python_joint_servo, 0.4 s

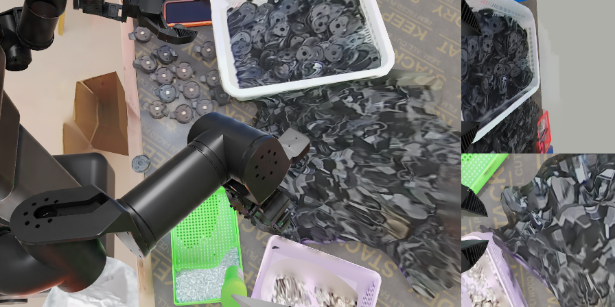R joints -113 -21 116 -68 -86 76 16, 580 -209 126, 19 -11 -98, 71 -67 21, 28. L joints 1 8 9 -157 16 77 -3, 475 228 209, 95 -14 -26, -14 -99 0, 94. Camera 482 -417 1071, 3 35 -93, 100 -7 0
right.servo_j([-1.969, -0.362, 2.018, -1.182, -1.495, 1.322, 0.280])
right.gripper.move(0.028)
left.servo_j([0.023, 0.146, 0.166, -2.744, 0.281, 1.338, -0.046])
left.gripper.move(0.094)

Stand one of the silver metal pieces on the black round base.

right.servo_j([-1.985, -0.386, 2.125, -1.136, -1.324, 1.217, 0.479])
right.gripper.move(0.023)
